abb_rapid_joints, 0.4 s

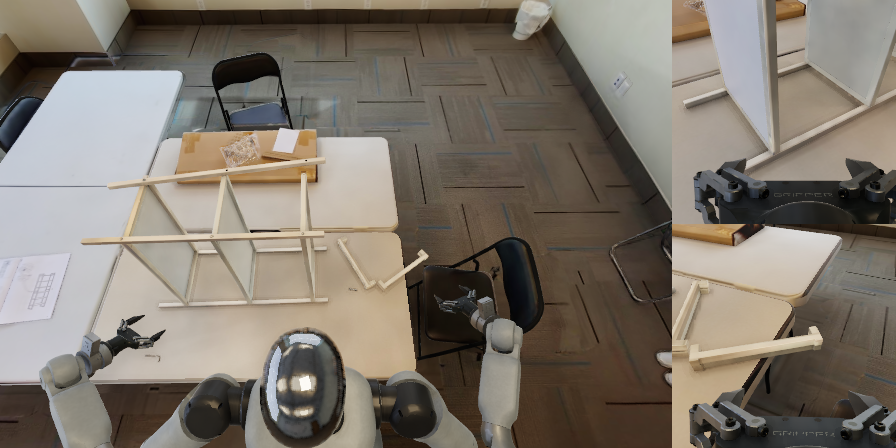R joints -98 47 68 104 24 -33 -49, 417 -472 139, 74 29 -60, 37 -93 0, 102. L joints 117 -46 -91 -86 -27 12 75, 298 576 150, 69 -42 -59, -51 -86 2, 102. Camera -97 -46 1387, 55 -1 -84, -1 -100 1
T_ROB_R: MoveAbsJ [-98.0,46.8,68.3,104.1,23.6,-33.2,-48.9], vmax, fine, tool0;
T_ROB_R: g_MoveTo 101.8;
T_ROB_L: MoveAbsJ [117.4,-45.8,-91.1,-85.6,-26.7,11.7,75.0], vmax, fine, tool0;
T_ROB_L: g_MoveTo 101.8;

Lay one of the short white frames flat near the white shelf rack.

T_ROB_R: MoveAbsJ [-100.3,44.1,62.4,111.2,40.2,-41.5,-24.0], vmax, fine, tool0;
T_ROB_R: g_MoveTo 51.7;
